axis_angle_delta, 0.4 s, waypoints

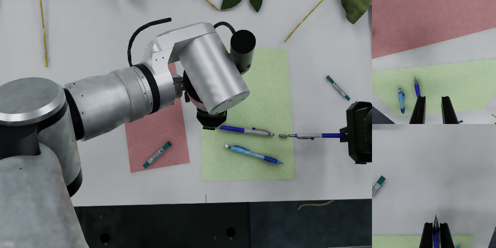R 237 -295 69, 0 0 -100, -100 -1 0, 9. L 299 -11 72, -3 -27 -96, 99 -13 0, 21. Camera 142 201 860, 14 -19 -97, -1 -98 19

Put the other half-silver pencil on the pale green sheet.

right position: 3.0 9.5 -2.1; rotation: 0.06 0.04 -1.00 5.9; gripper: 0.6
left gripper: 2.2
